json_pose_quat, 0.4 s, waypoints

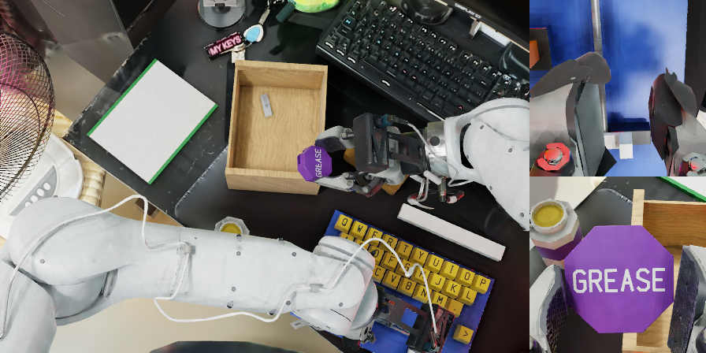R 453 -29 192, -17 92 -35, 98 18 0, 49. L 254 -149 60, -10 -36 -93, -97 26 0, 18. Camera 186 4 1079, 25 4 -97, 17 -98 0
{"right": {"position": [0.453, -0.029, 0.192], "rotation": [0.440, -0.528, -0.628, -0.366], "gripper": 0.049}, "left": {"position": [0.254, -0.149, 0.060], "rotation": [0.151, 0.598, -0.779, 0.115], "gripper": 0.018}}

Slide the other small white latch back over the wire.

{"right": {"gripper": 0.038}, "left": {"position": [0.236, -0.196, 0.058], "rotation": [0.150, 0.601, -0.777, 0.114]}}
